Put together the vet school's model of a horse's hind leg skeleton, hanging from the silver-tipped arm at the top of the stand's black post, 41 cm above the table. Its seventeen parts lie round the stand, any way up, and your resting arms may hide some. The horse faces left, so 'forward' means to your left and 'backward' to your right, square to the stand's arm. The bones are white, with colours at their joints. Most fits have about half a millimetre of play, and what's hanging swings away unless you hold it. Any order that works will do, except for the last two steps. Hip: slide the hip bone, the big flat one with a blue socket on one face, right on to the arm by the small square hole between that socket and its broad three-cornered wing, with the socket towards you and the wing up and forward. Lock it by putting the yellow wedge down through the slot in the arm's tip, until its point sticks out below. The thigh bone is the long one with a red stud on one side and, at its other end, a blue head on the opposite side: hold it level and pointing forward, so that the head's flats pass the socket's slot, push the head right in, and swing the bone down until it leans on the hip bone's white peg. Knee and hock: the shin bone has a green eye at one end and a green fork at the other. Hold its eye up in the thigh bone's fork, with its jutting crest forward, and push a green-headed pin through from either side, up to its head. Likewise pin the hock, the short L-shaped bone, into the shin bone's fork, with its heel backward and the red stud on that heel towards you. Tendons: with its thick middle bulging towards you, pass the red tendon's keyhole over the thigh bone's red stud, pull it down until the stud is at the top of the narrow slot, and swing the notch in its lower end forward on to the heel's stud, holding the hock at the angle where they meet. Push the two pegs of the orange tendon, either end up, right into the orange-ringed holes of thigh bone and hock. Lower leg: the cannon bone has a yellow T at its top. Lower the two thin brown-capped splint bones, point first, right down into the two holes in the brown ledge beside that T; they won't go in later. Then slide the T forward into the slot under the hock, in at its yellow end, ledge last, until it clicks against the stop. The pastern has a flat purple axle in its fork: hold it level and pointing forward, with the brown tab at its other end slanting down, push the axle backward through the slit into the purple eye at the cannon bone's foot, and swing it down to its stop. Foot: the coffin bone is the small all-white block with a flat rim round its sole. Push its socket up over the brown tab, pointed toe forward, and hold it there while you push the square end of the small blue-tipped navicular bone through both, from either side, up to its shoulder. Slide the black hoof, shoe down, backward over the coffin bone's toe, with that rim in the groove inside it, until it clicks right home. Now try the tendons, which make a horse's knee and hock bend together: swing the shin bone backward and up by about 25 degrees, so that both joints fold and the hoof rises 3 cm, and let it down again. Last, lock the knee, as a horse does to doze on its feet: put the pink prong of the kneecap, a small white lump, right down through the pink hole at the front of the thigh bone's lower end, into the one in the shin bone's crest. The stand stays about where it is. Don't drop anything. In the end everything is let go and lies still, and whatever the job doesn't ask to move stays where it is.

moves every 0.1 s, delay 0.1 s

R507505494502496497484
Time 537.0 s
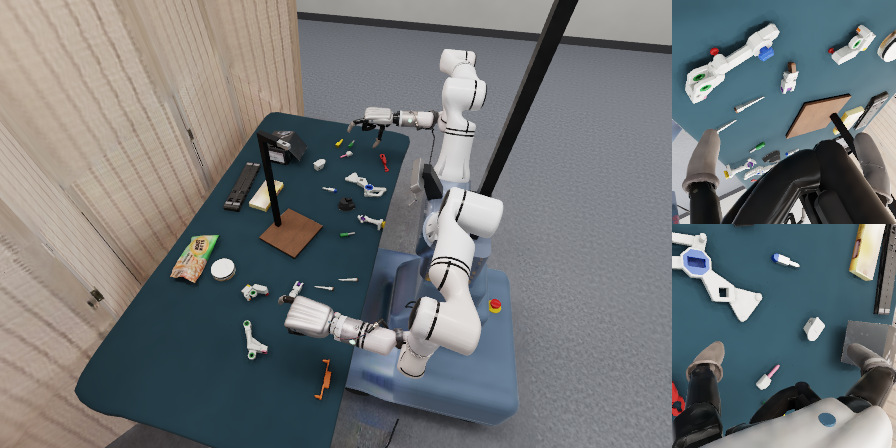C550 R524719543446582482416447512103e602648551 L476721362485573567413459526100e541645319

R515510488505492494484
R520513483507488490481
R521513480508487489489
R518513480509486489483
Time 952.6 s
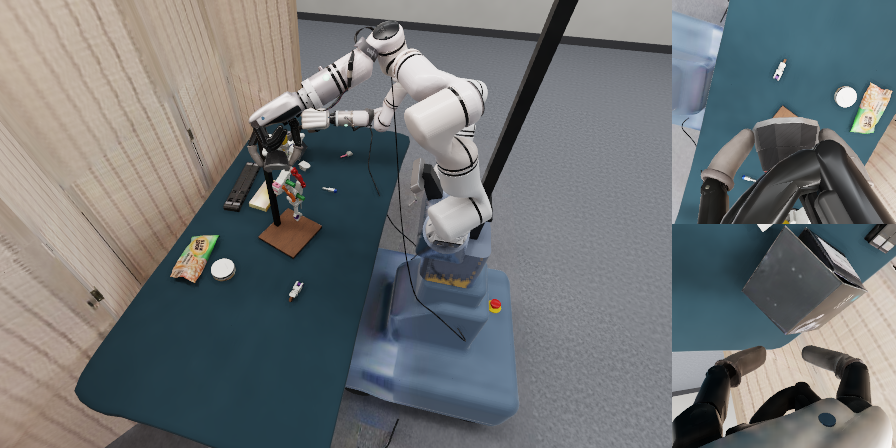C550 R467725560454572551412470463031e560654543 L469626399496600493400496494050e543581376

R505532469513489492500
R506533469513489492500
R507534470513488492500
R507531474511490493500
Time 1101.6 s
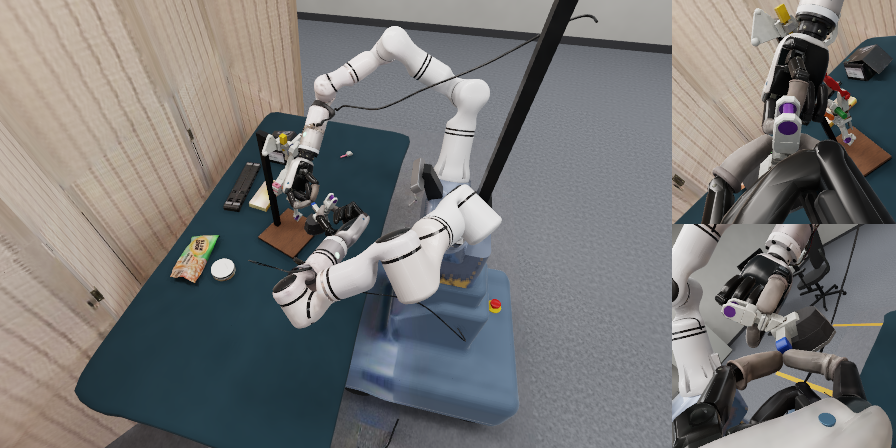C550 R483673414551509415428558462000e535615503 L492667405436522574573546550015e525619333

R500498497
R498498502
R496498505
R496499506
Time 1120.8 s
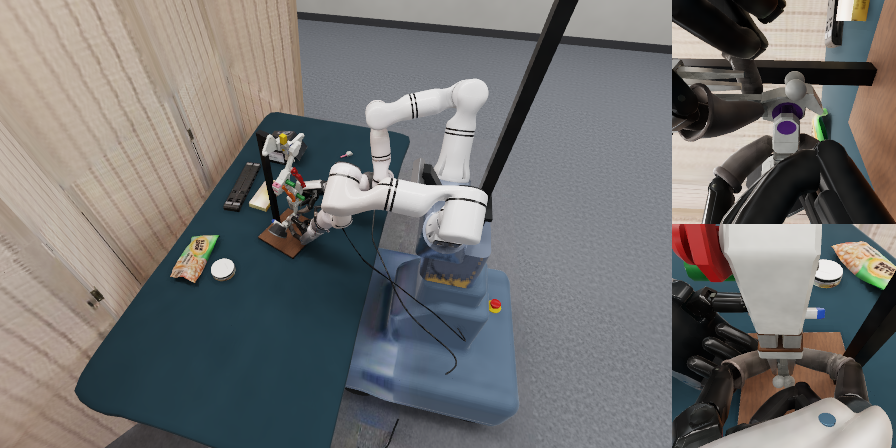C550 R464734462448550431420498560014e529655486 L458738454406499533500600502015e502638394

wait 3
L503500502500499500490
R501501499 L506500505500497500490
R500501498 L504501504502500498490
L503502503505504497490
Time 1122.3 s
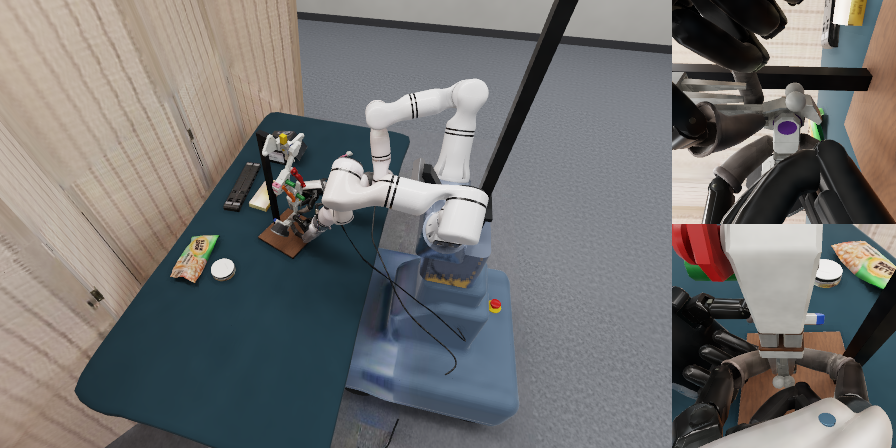C550 R464734462447550431420498560014e529655486 L459738456405501532502600502015e503637397

R500501497 L503501502499505502490
R500501497 L504500501493499499490
R500500497 L503500501496498499490
R500500497 L503501501502499500490
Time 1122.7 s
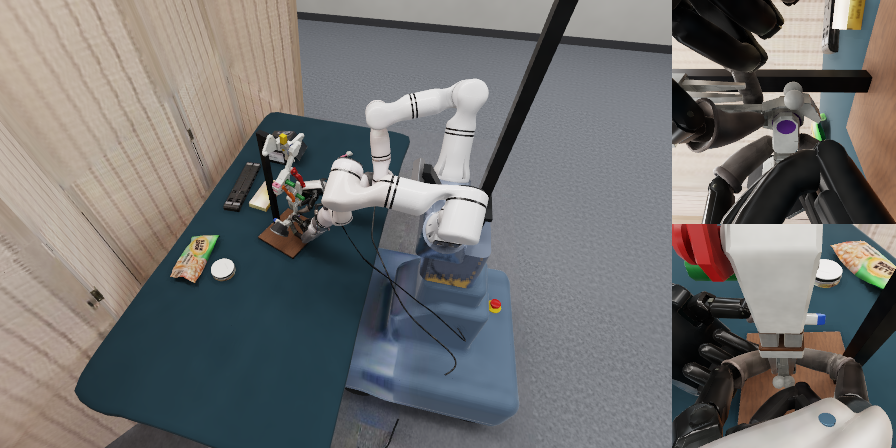C550 R464734462447550431420498560014e529655486 L459738456406500535500600500015e503637396

R501501498 L502501500503499500490
R501501499 L500500499
hold
hold
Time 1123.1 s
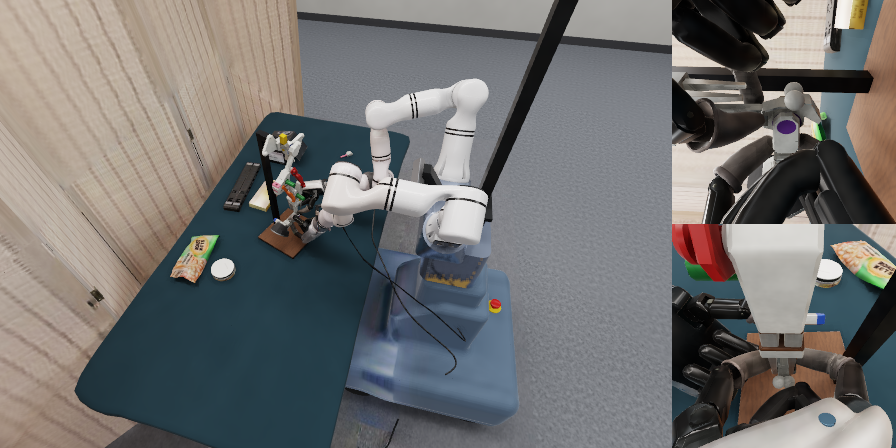C550 R464734462447550431420498560014e529655486 L460738456406499534500600502015e502638394

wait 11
L500501500503501498490
L500502501507502495490
L500503502508502494490
L500503502508502494490
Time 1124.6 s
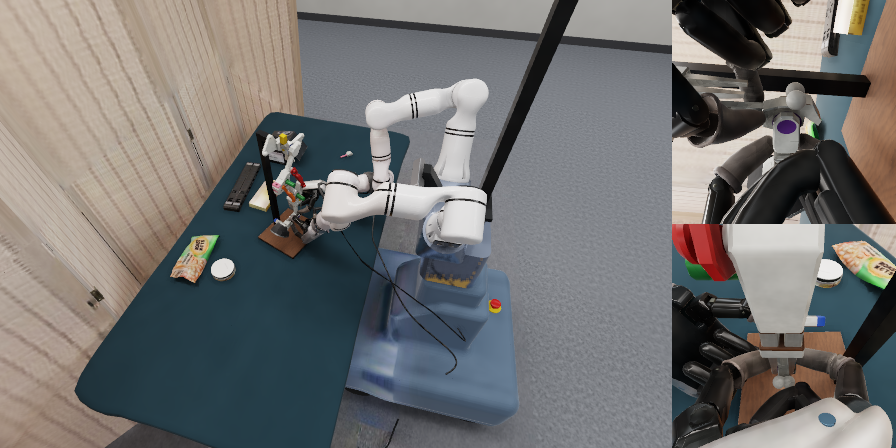C550 R464734462448550431420498560014e529655486 L460739456406501535504600508015e501640389

R500501499 L501503502512502491490
R500501498 L501504501515501489490
R501502498 L501505501516501488490
R501502498 L502505501516501487490
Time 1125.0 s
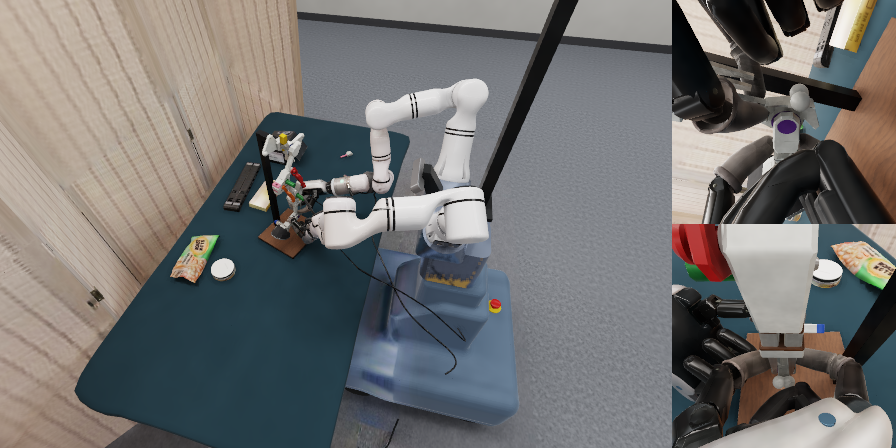C550 R464734462447550431420498560014e529655486 L459740456408507538517596524015e501648378

R501502498 L502505501516500487490
R501502499 L502505502516500487490
R501502499 L502505502516500487490
R501502499 L503505502517500487490
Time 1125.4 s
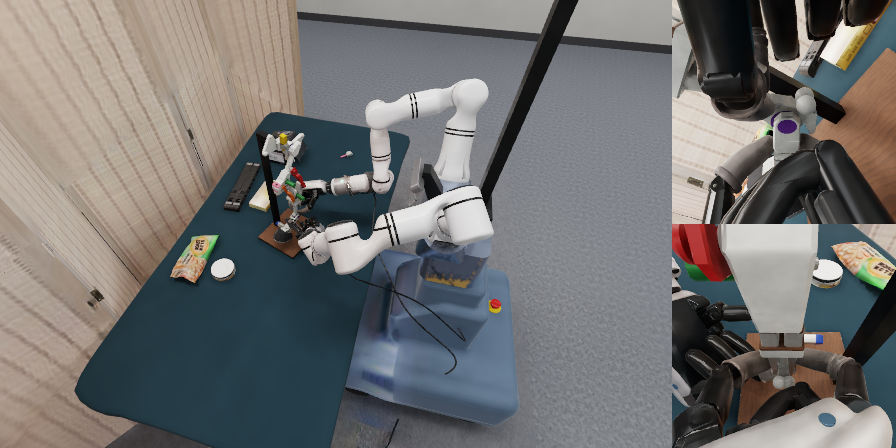C550 R464734462448550431420498560014e529655486 L460742457410514541533584543015e503659371

L503504502516500488490
L503503503515500488490
L502503503514500489490
L503503504513500490490
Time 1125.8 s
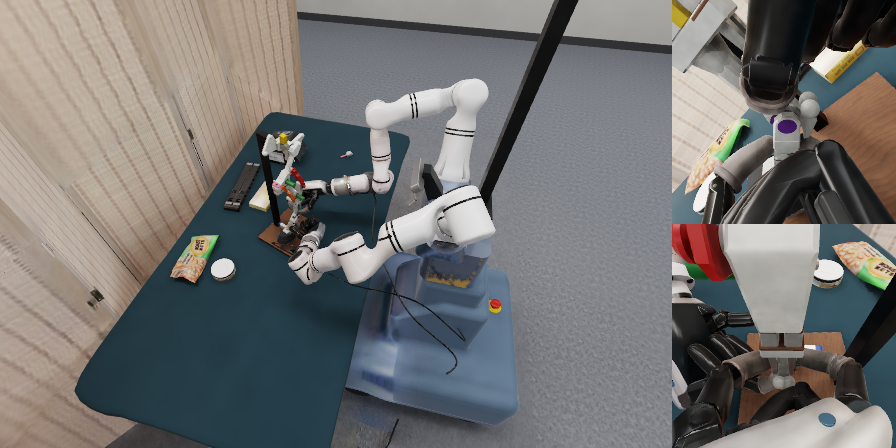C550 R464734461448550431420498559014e529655486 L460744457413519546545567558015e509672375

L502501503508499494490
L502500503504500498490
hold
hold
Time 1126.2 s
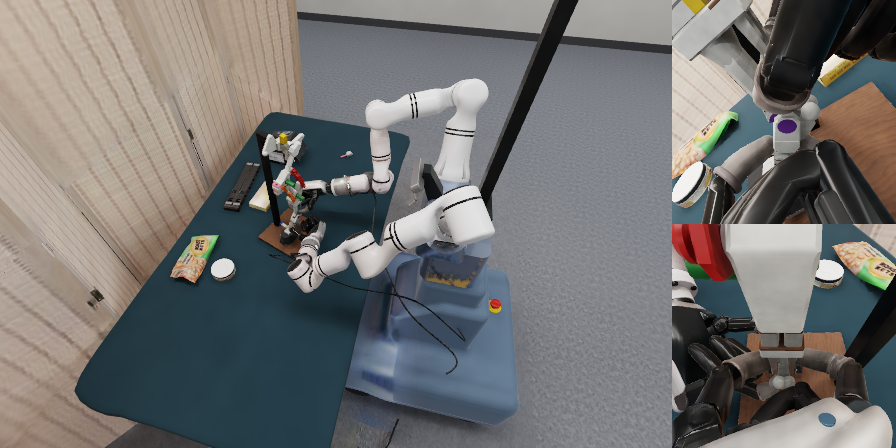C550 R464734461448550431419498559014e529655486 L461744458414521546549559564015e515682383

hold
L500499500500499500490
hold
R501501500500500500518 L500499499499499500518
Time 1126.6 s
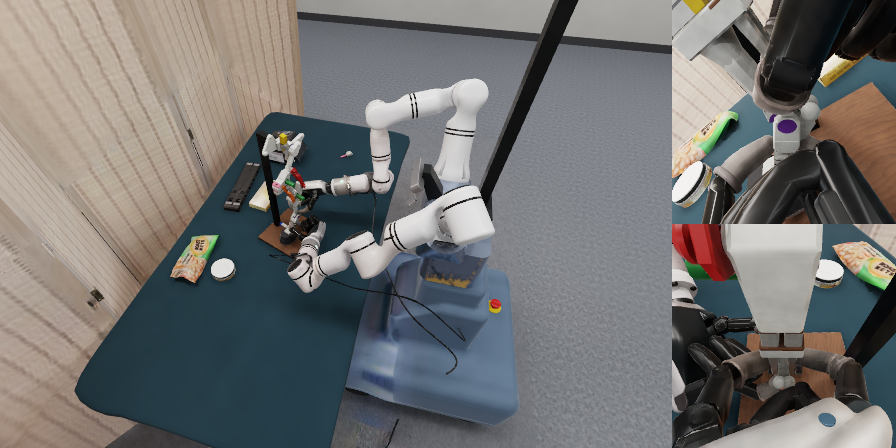C550 R464734462448550431420498559014e529655486 L461744458414521546549559564015e515682383

R501501500500500500518 L500499499499499500518e488485479
R501501500500500499513 L500499499499499501513e489487481
R498496500 L497502495e494493488
R497495500 L495502495
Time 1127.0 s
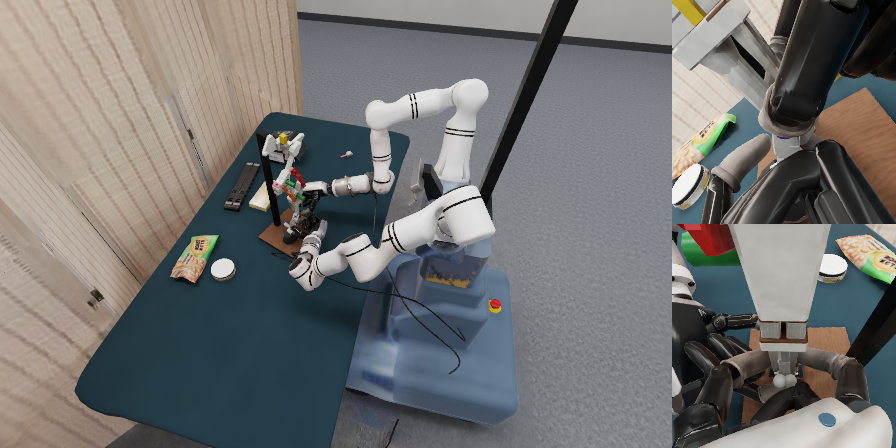C550 R465736462449551431420500559018e529656486 L463743459414521547549558565021e512679379

R497496499 L493502494
R497496500 L493502494
R498497500 L493502494
L495502495
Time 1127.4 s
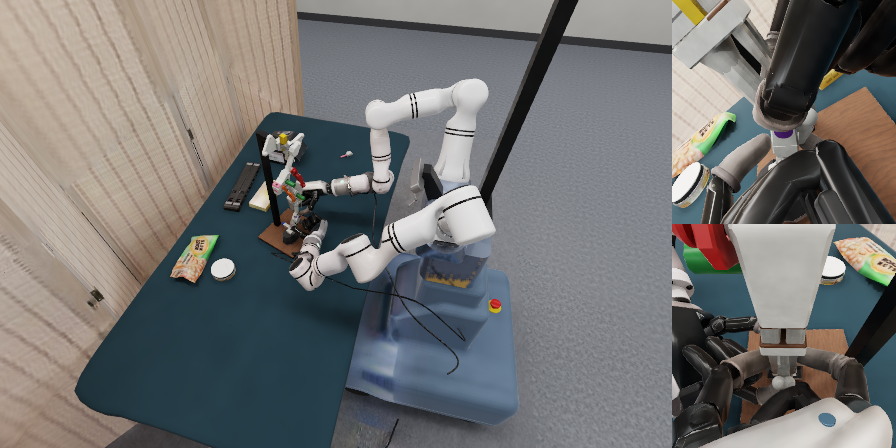C550 R465735462448551431420499560018e529655486 L462744459414521546549559565021e512678378

R503497503 L502500494
R506494508 L509498493
R507492511 L510498491
R506493512 L508498491
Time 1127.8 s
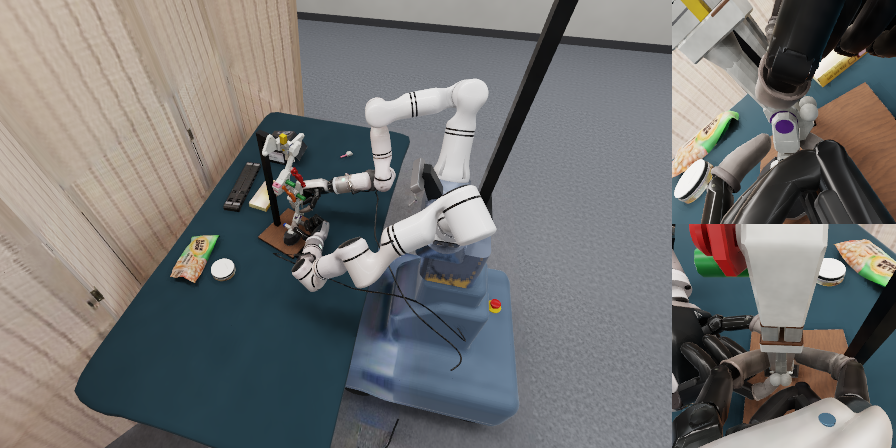C550 R466733463449550431419499559018e528654487 L464743457414521546548560564021e511676373

R505495510 L507498493
R504496509 L505498495
R502496509 L504498495
R502495510 L503499494
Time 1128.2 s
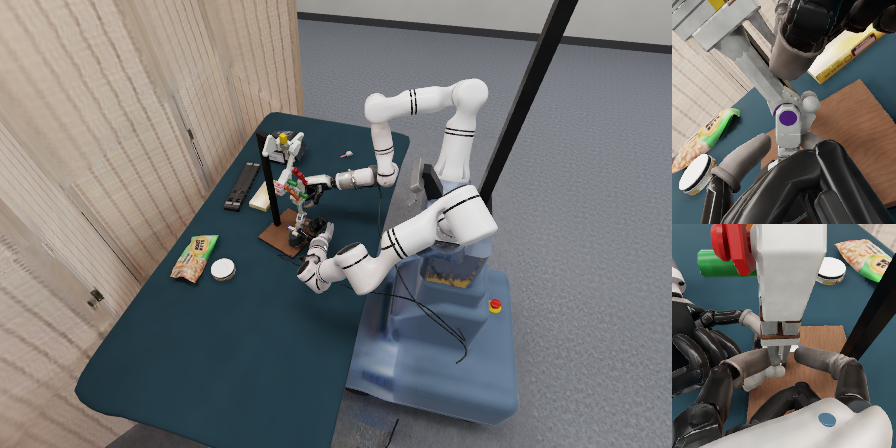C550 R469731465449550430419500559018e528652489 L468743455414521546548559564022e510673367

R502495510 L503499494
R502496510 L503499495
R501497508 L502500496
R501500503
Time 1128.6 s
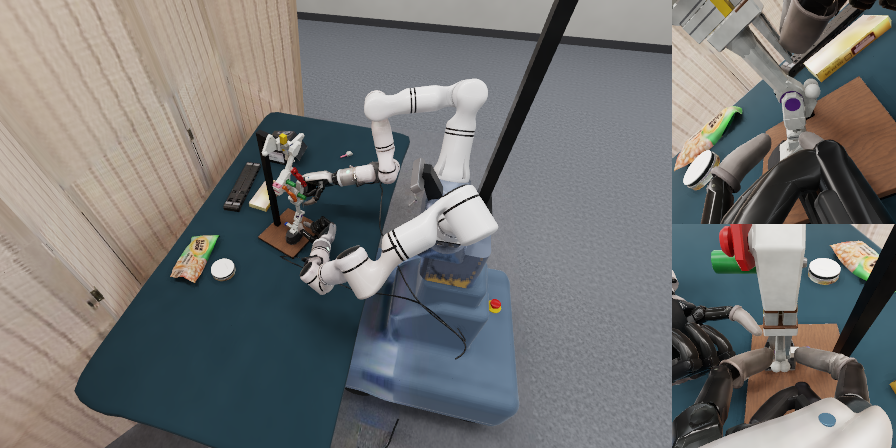C550 R470729468448550431419499559018e528651491 L470742454413521546548560564022e510672364

hold
hold
hold
hold
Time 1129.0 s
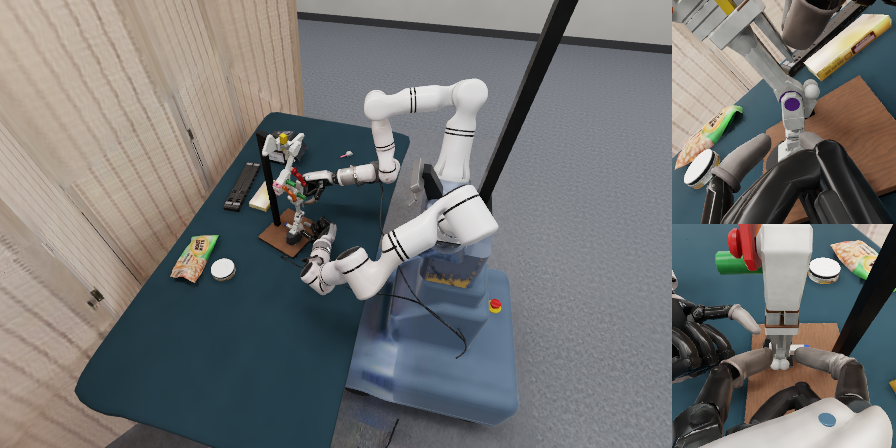C550 R470729468448550431419499559018e528650491 L470742453413521545548560564022e510672363

hold
hold
hold
hold
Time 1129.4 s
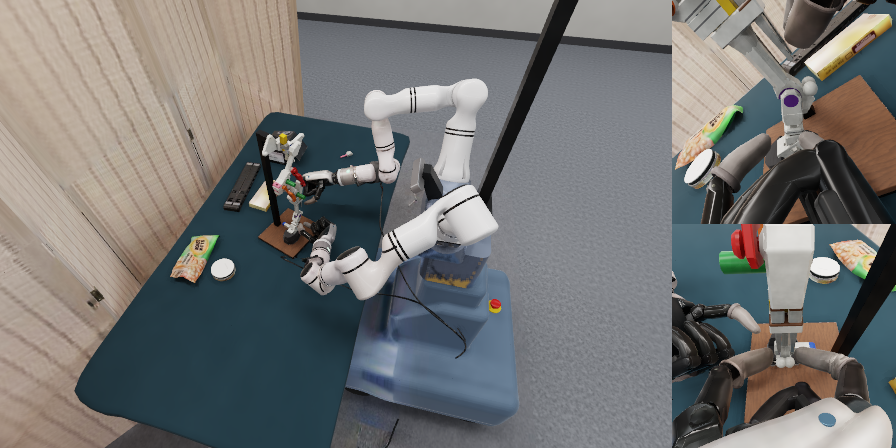C550 R470729468448550431420499559018e528651491 L470742453413521545548560564022e510672363

hold
hold
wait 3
R504505507500502496500 L504486494502500500493
R508511515501504491500 L508473488505501500493
